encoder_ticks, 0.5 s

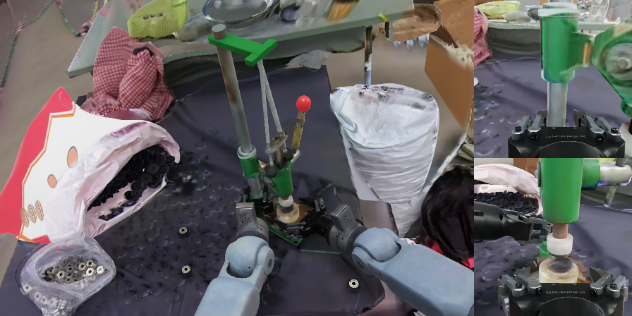R joints -1 83 -55 44 63 3 -7, 729 169 47, 62 71 -33, 75 -66 1, 92. L joints 29 -71 -5 -68 -35 16 -21, 785 249 77, 95 8 -32, 9 -100 1, 40. Camera 6 35 1012, 67 22 -71, 12 -98 -18
2034,2989,1421,2554,2761,2087,1969,92,2380,1235,1994,1280,1650,2225,1806,40

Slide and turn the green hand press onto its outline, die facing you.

2041,2971,1421,2541,2766,2089,1923,92,2347,1242,2043,1307,1636,2207,1888,36
